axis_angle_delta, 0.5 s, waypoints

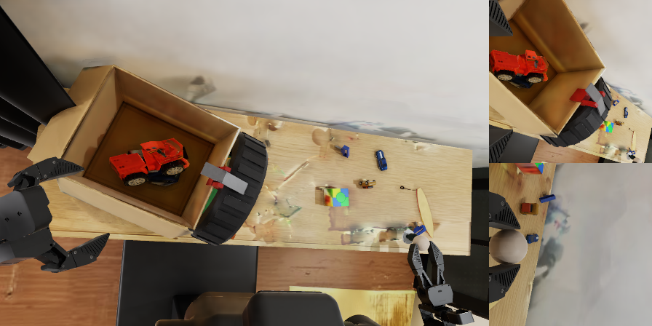R 166 -622 118, 96 20 -17, 22 -97 10, 47. L 249 302 394, 28 -57 -77, -90 -44 0, 108. Camera 277 230 1019, 9 -27 -96, 8 -96 28

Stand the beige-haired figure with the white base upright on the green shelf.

right position: 0.1 0.8 0.9; rotation: -0.03 0.14 0.99 2.1; gripper: 0.0
left position: 0.0 0.0 0.0; rotation: -0.91 -0.40 0.08 0.1; gripper: 10.8
